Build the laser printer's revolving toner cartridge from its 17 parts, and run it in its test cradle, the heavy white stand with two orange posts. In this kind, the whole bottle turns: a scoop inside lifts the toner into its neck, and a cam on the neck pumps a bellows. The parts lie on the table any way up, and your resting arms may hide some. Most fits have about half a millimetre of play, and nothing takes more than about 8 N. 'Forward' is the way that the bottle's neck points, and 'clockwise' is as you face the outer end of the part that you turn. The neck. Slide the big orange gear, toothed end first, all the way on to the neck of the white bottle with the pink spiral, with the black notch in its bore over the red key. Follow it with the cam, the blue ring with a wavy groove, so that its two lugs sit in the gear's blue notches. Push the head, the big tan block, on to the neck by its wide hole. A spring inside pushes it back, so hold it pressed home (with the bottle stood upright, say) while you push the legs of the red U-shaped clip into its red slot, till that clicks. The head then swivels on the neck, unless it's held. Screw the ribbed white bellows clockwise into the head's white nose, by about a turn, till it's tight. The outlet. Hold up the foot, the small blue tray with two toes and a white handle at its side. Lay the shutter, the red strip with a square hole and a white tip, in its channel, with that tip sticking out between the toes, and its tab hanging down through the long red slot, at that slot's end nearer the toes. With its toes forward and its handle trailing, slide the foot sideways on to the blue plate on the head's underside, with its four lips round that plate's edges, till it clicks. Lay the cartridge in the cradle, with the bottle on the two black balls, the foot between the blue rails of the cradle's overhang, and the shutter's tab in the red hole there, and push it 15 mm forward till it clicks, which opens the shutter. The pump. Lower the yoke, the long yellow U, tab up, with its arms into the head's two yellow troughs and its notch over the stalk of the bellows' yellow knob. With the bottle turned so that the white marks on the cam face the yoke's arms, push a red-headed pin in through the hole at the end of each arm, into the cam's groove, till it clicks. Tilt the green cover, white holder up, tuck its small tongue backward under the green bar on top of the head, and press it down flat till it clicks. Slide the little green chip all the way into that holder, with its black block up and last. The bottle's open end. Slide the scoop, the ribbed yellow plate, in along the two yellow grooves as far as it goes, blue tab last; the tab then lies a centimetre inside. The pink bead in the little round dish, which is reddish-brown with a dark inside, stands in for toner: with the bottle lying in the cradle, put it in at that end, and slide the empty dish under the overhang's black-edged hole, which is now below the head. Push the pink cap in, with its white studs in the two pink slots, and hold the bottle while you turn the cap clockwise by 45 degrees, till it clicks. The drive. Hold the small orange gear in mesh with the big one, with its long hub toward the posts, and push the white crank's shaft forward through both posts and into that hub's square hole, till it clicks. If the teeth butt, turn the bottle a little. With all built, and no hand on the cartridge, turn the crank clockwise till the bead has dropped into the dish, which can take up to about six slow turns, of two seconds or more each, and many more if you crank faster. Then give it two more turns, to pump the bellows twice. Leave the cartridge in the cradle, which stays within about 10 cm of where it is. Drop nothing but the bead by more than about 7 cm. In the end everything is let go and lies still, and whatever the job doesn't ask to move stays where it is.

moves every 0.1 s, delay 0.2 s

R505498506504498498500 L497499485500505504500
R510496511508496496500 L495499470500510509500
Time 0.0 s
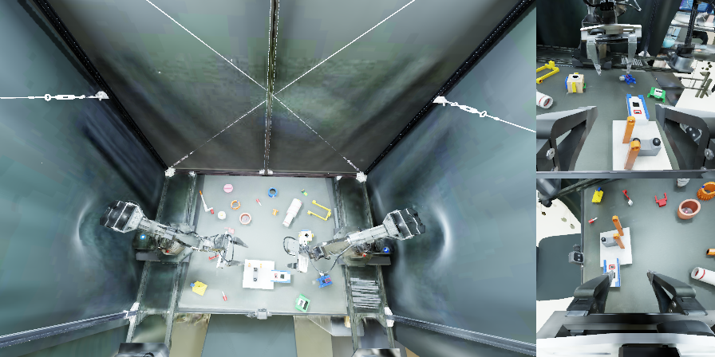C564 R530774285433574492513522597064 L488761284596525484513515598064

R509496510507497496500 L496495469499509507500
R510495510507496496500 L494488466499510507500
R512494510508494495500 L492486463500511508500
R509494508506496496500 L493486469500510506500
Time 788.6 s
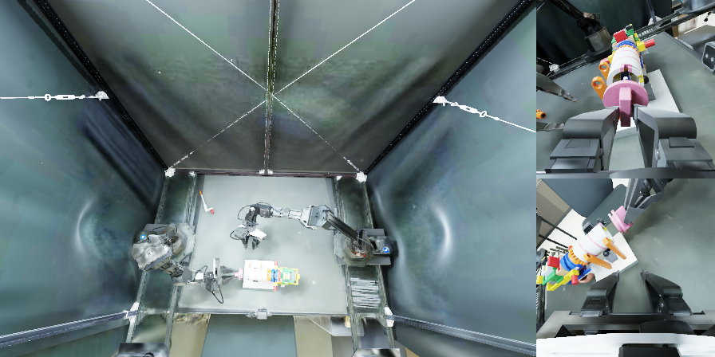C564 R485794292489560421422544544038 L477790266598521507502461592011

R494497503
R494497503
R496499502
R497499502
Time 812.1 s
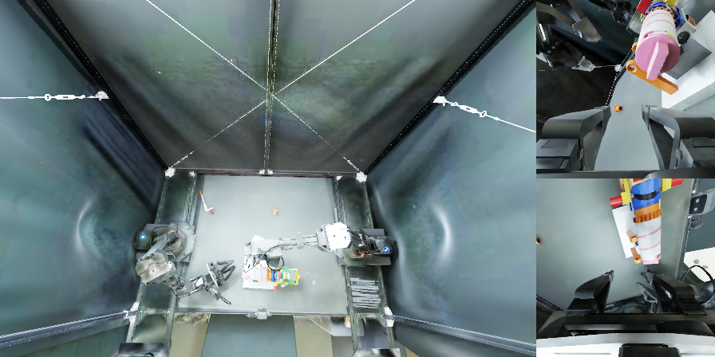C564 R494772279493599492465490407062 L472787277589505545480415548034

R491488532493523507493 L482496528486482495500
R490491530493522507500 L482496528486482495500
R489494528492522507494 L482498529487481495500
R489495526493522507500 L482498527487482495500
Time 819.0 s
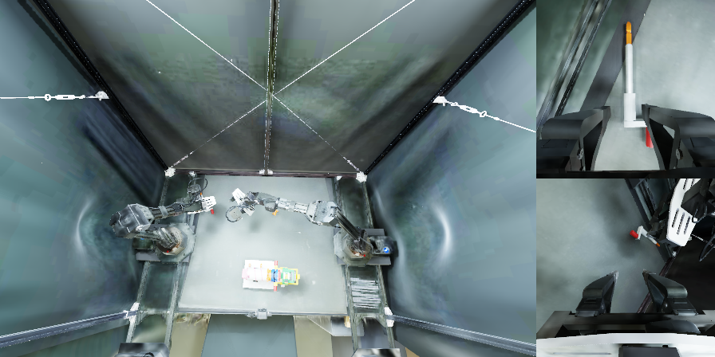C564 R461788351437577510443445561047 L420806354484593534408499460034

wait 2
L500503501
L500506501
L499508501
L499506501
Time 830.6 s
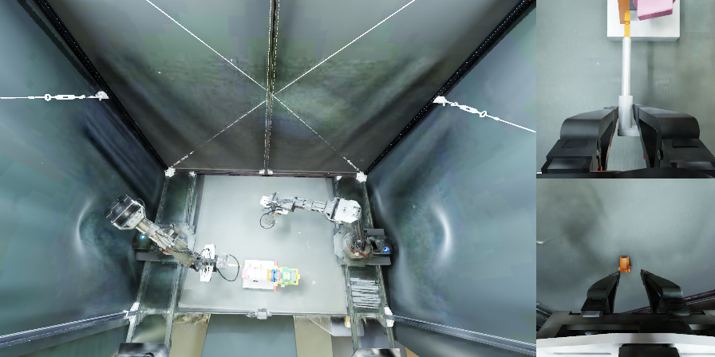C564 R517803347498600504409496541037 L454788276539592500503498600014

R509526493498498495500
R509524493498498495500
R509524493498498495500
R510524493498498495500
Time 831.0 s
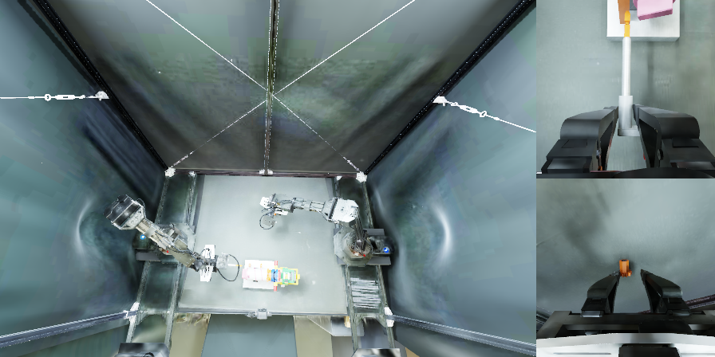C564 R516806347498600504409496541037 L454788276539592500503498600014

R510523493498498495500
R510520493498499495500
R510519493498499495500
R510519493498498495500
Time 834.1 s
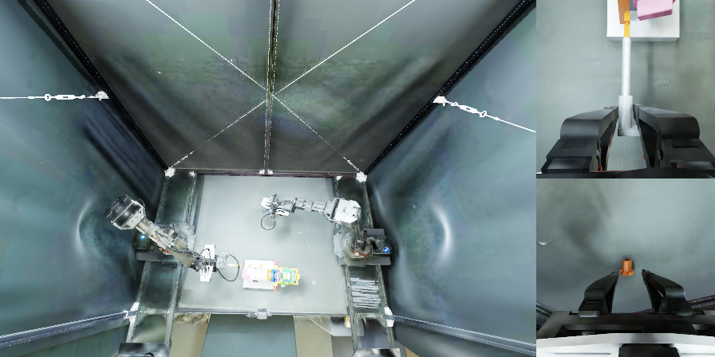C564 R519804346500600504409498541043 L454788276539592500503498600014

R505507496499499497500
R504507496
R504507496
R504507496
R504507496
R504507496
R504507496
R504507497
R503507498
R502505499
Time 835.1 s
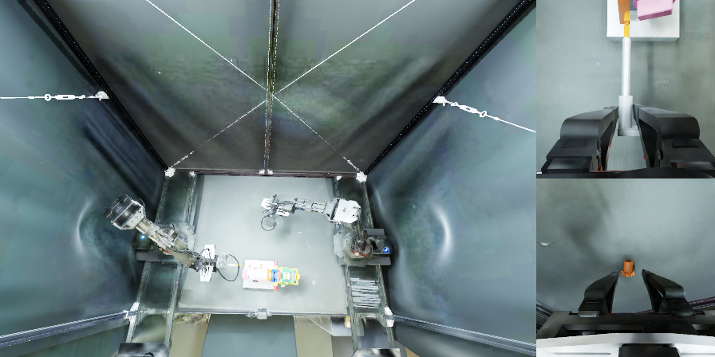C564 R519805345501600504408499540043 L454788276539592500503498600014

R502504499
R502504499
R502504499
R503504499500500505500
R503504499502501511500
R501500500503501515500
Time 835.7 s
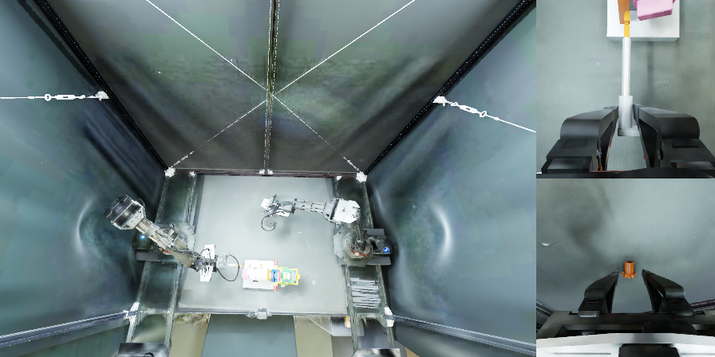C564 R520806344501600503408500540043 L454788276539592500503498600014

R501498502503501515500
R501501504501501509500
R501504505500502505500
R501503504
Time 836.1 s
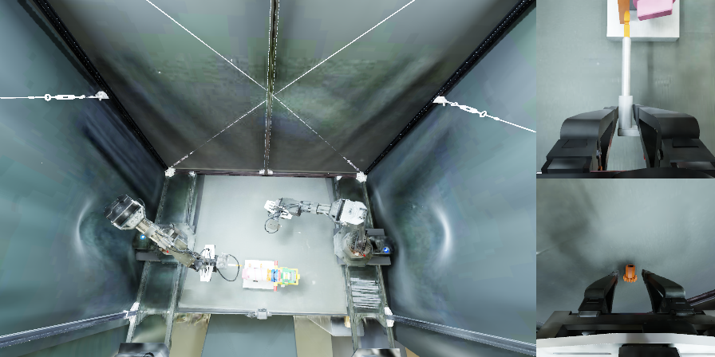C564 R519807343487599506409485540043 L454788276539592500503498600014

R502502504
R502501503
R502501503
R502500503
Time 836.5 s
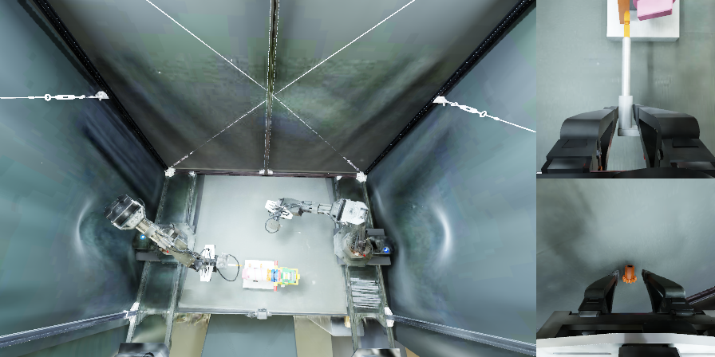C564 R519807343484599506410483540043 L454788276539592500503498600014

R502500503
R502500503
R502500503
R502500503
R502500504
R501500503
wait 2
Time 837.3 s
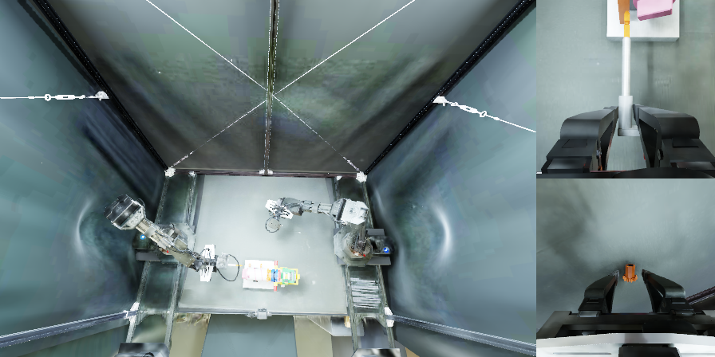C564 R520807344484599506410483541043 L454788276539592500503498600014

hold
R500503500
R499506501
R499508501
R500510501500500499495
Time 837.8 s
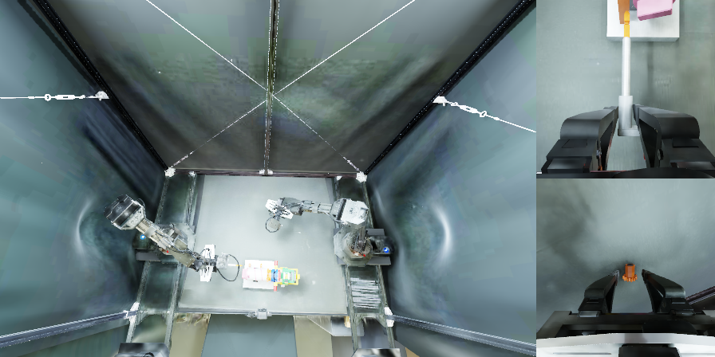C564 R519807344483598506411482541043 L454788276539592500503498600014

R499511500500500499495
R500510500
R500510500
R499510500
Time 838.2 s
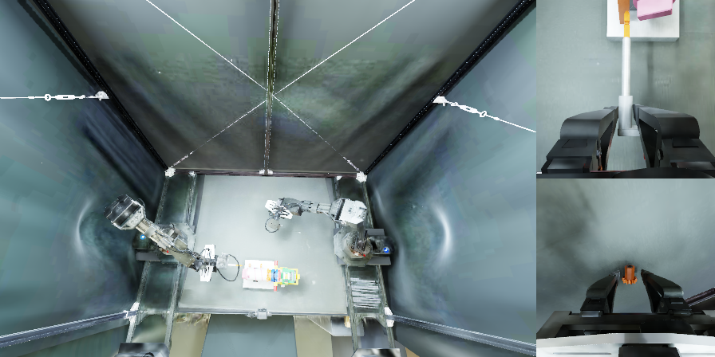C564 R519809345483598506411482541039 L454788276539592500503498600014

R499509500
R500507500
R500505500
R500504500
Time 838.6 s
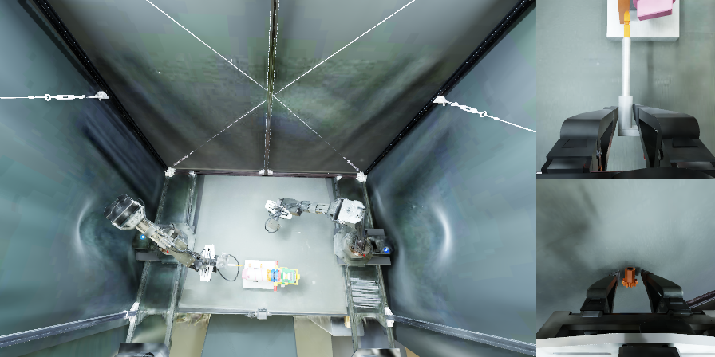C564 R519811345483598506411482541039 L454788276539592500503498600014

R501503500
R500502500
hold
R500501500500500500461
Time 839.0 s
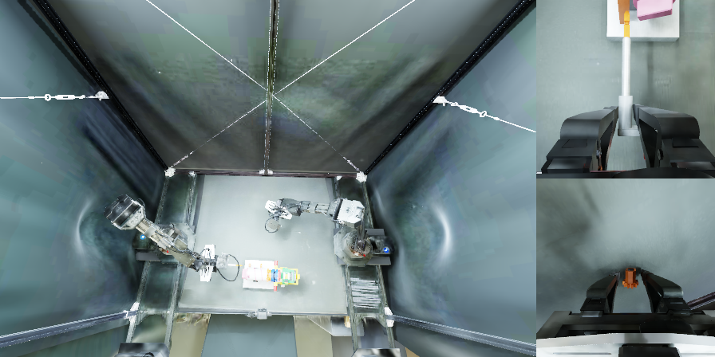C564 R519812345484598506410483541039 L454788276539592500503498600014

R500501500500500500461
R500501500500500500475
R500501500500500499482
R500501500500500499482
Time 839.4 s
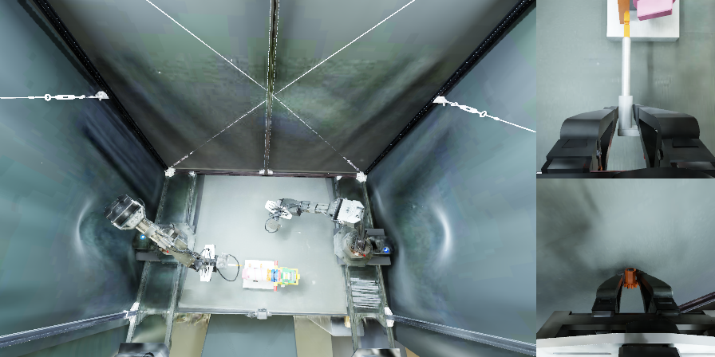C564 R519812345484598506410482541019 L454788276539592500503498600014

R500501500500500500482
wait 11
R499486497499501499490
R498471496498501499490
R496461495498502500490
R489459484494506500490
R486464472489509498490
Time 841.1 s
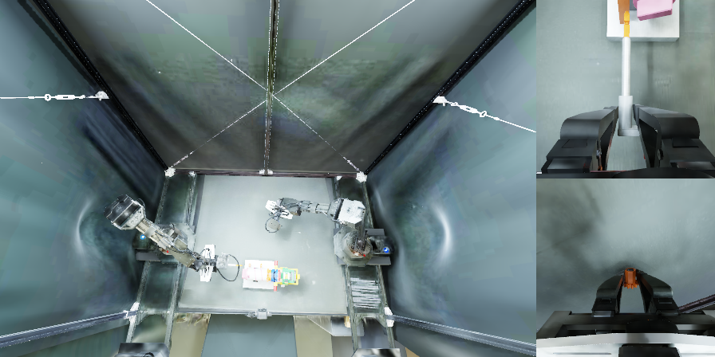C564 R521809344487599505410487542018 L454788276539592500503498600014

R487474475491506498490
R488479473489507498490
R489480471487510497490
R491482468484512495490
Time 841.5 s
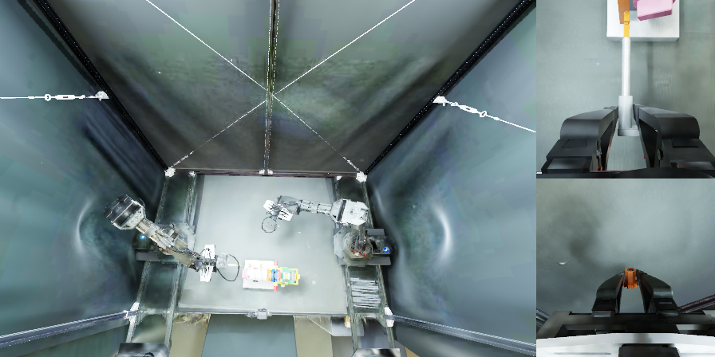C564 R519801337492600495414496551018 L454788276539592500503498600014

R491484468484511494490
R492486469484511494490
R492487470484512494490
R493487472484512494490
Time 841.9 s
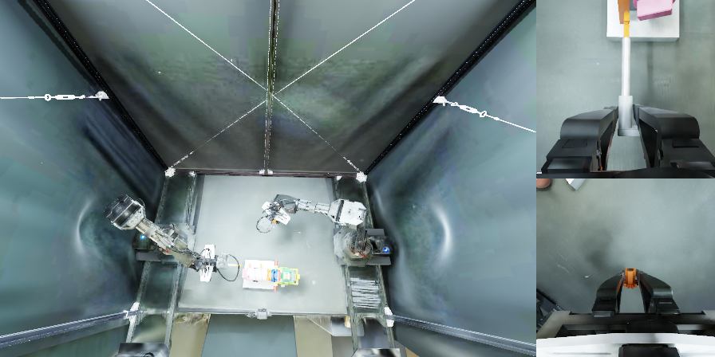C564 R517796328497597477423512563018 L454788276539592500503498600014

R492487473483512494490
R492488475483512494490
R492488477483512494490
R493488480484512495490
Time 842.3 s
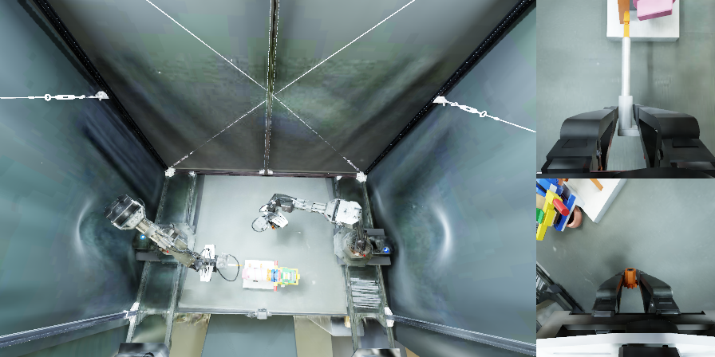C564 R517794319502591459436533569018 L454788276539592500503498600014

R492488482484513494490
R492487482483513494490
R491487483483513494490
R490487483483513495490
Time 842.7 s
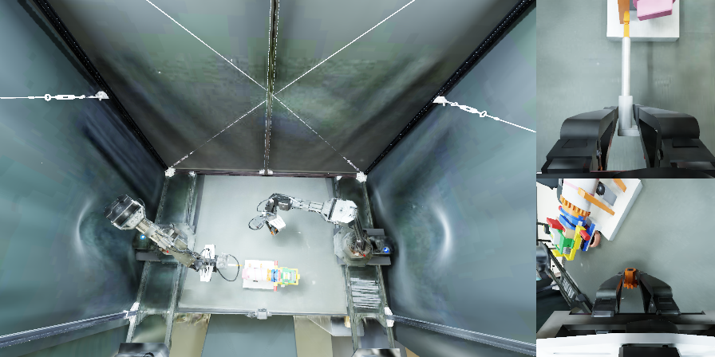C564 R516793312503581441451553570018 L454788276539592500503498600014

R489487484483513495490
R489487484483513495490
R490487484483512494490
R490488483483512494490 L501500501503500500490
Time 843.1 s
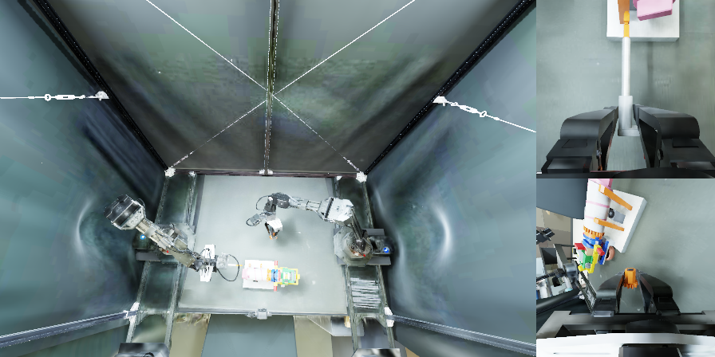C564 R513790306499567426468570564018 L454788276539592500503498600014

R491488481482512494490 L502500501507500499490
R490489481482513494490 L503501500510500499490
R490489480482513493490 L504500500512500499490
R489488478482513493490 L505500501512500500490
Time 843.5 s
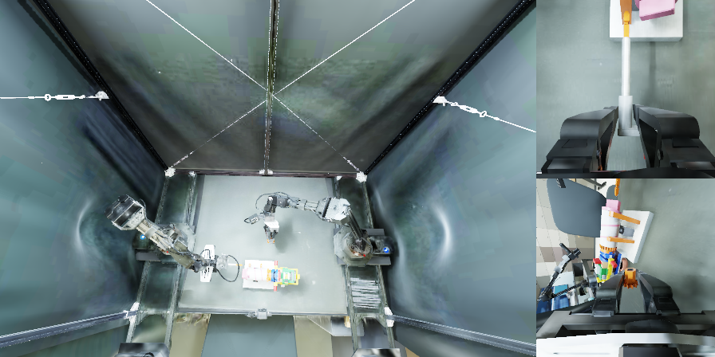C564 R510788301492552415484584552018 L454788276540592505503493600014

R489488477482512493490 L505500501512500500490
R491492473485510495490 L504500501511500499490
R493494470488507496490 L503499501509500499490
R494496472491505497490 L503499501508500500490
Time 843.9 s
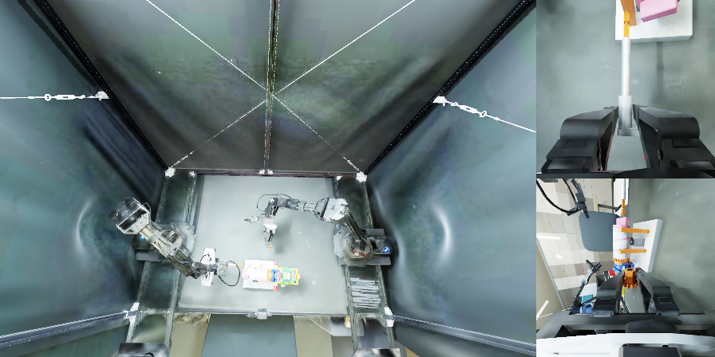C564 R507786295481534408500594535018 L455789276540590517503480598014

R496496478494503498490 L502500502506500500490
R497497482497502500490 L503499501505500499490
R499498485 L503500501504500499490
R499498486 L502499501504499500490
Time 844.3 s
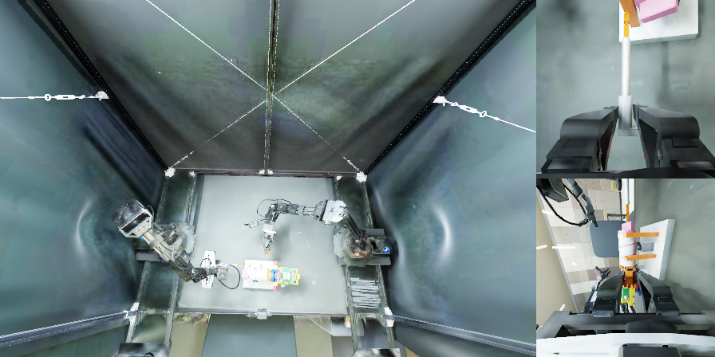C564 R505786288476527407506596526018 L456788276540588525504472596014

R499497486 L502499500504499500490
R500498486 L502499500504499499490
R500498486 L502500500503500499490
R500497488 L502500501503500500490
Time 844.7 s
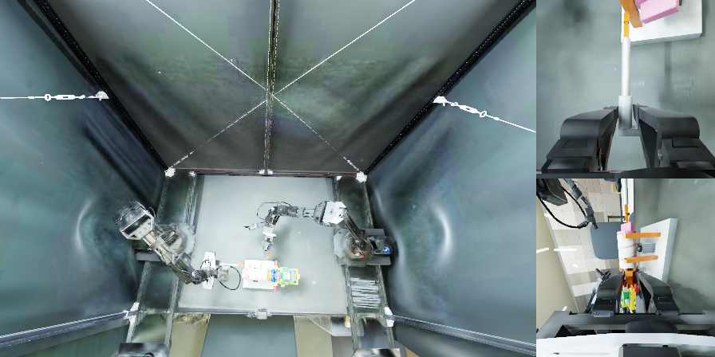C564 R504787285475526407508596525018 L456788276540587528503468595014

R500496491 L502499501
R500496493
R500496494
R500495494
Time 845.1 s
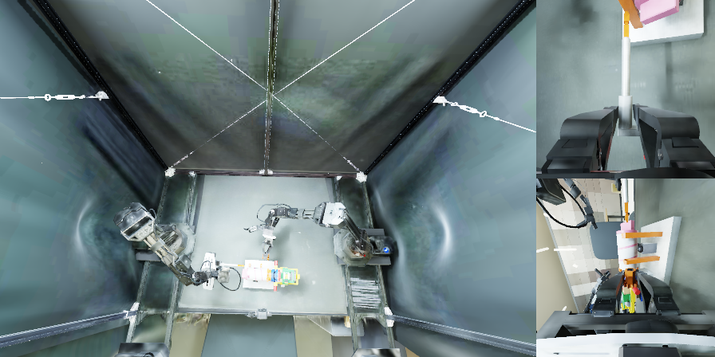C564 R504788282475526407508596525018 L457788276540586530503465594014

R500495495
R500495495
R500495494
R500495494
R500496495
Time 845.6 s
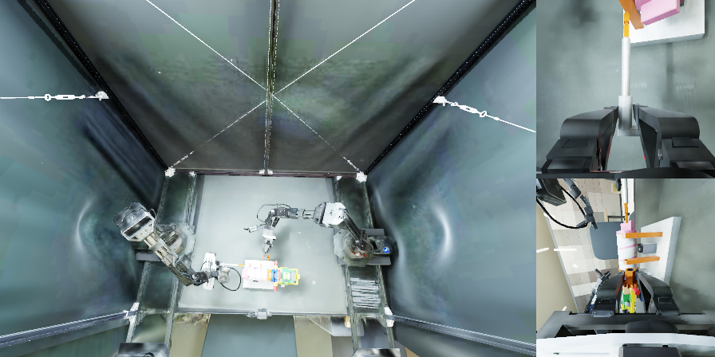C564 R504788282475526407507596525018 L457788276540586531503465594014

R500496498
R501496499
R500496500
R501497500
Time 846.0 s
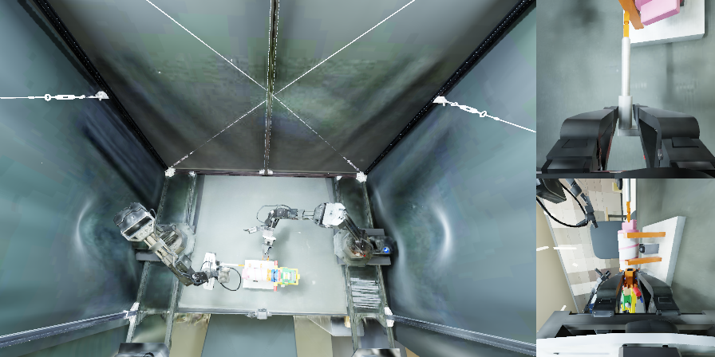C564 R504787281476526406506597525018 L457788276541586531503465594014

R500496500
R500496500
R500496500
R500496500
R500496500
R500497500
R500497500
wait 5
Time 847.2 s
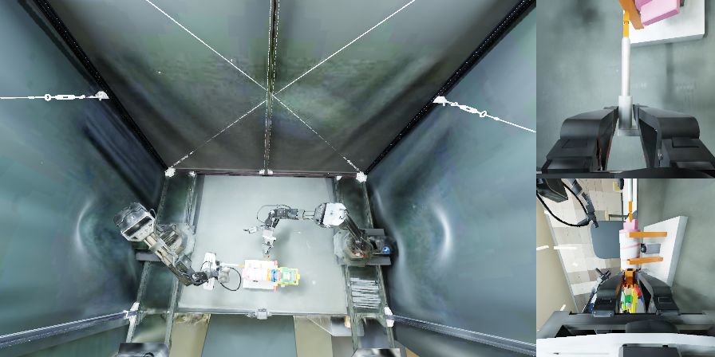C564 R504786281476526406505597525018 L457788276541586531503465594014

R500501497 L501499500501500500490
R501501494502501500490 L502499501
R501501494 L503499502502500500490
R500502492503501500490 L504499502503500500490
R500503493 L504498502503500500490
R500503493503501500490 L503498502503500500490
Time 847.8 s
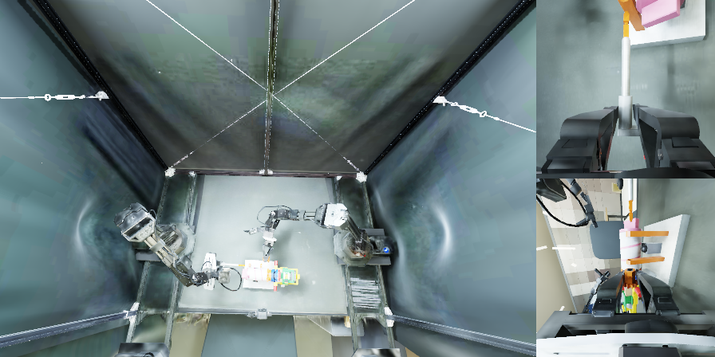C564 R505786279475527407506596526018 L458788276541585532503463593014

R500504493503500500490 L504499502503500500490
R500504492503500500490 L505500501503500500490
R500503494 L503500501
R500503495 L503500502
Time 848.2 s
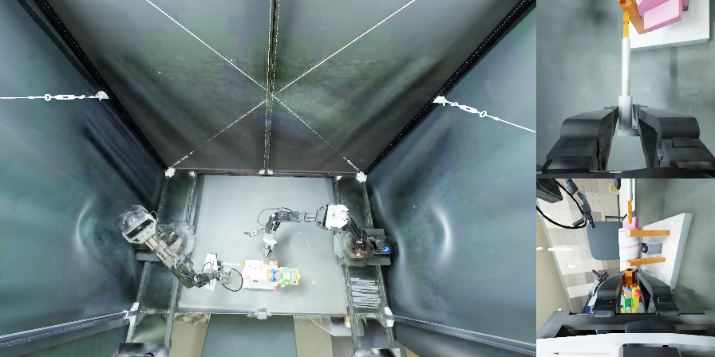C564 R505787277474530408506596529018 L459787277541584535503460592014

R500503496 L503499501
R500502497 L503500501
R499501498 L501500502
R499501499 L501500502
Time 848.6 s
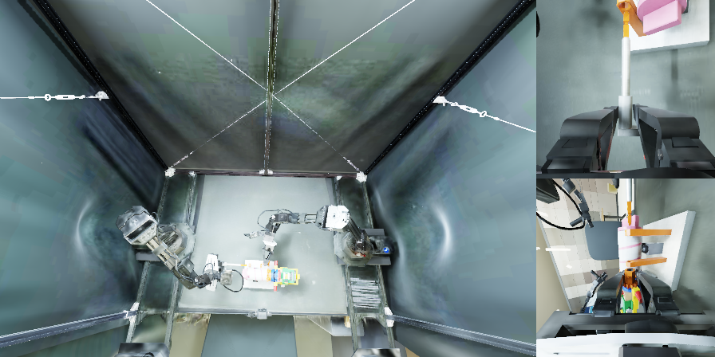C564 R505788275475531408506595530018 L460787276541584536503459591014

L501500502
L501500502
L501500502
L501500502
L501500502
L501499502
L500500502
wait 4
R500501499 L503500502
R500502498 L505500502
R500502497 L508500501
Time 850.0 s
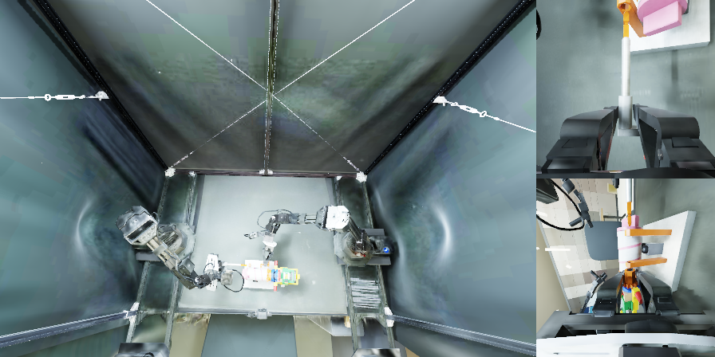C564 R505788275474531408506595531018 L460787276541584536503459591014

R500502498 L509500499
R501502498 L507500499
R501502499 L507499500
R501502498 L508500499
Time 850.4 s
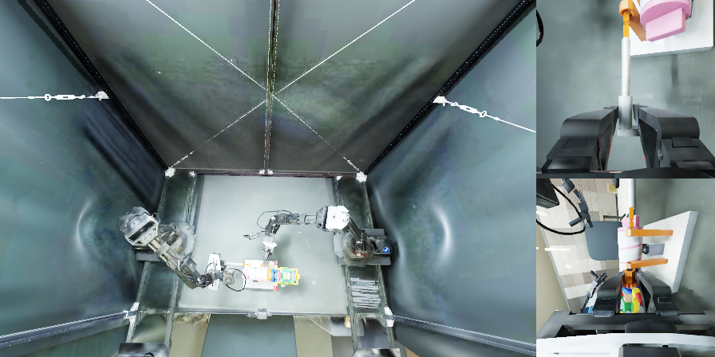C564 R505788274474531408506595531018 L462787277541584537503459591014

R501502498 L508500500
R501502498 L508500500
R501503499 L509499500
R501503499 L508500501
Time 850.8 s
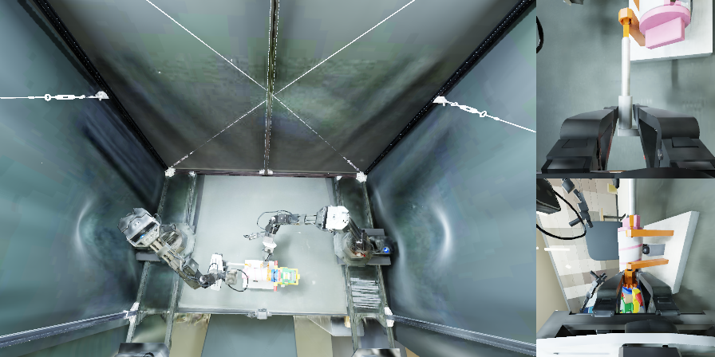C564 R504788274474531408505595531018 L465787277541584536503459591014

R501503499 L508500500
R501503498 L509500500
R501503498 L508499500
R501503499 L508500500
